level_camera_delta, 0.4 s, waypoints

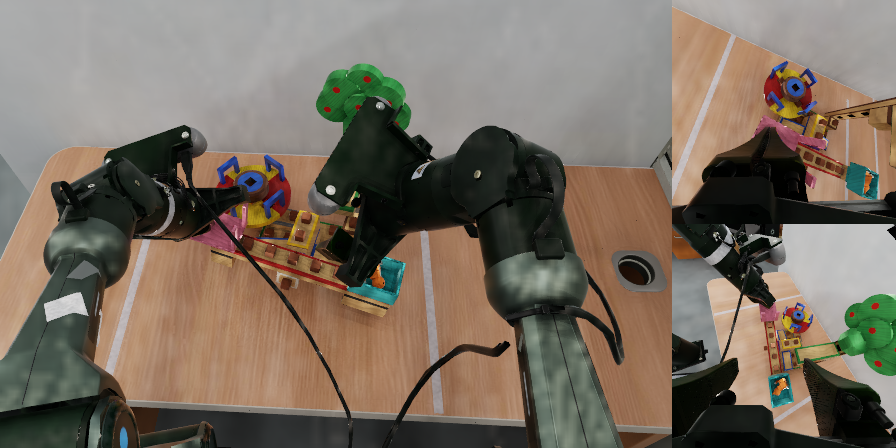R 11 458 336, -52 77 38, 45 -14 88, 79. L -171 563 413, 17 83 53, 95 -29 15, 0. Camera 712, 0 81 58, 100 0 0

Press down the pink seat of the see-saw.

R500500500500500500501 L507483499503500501500
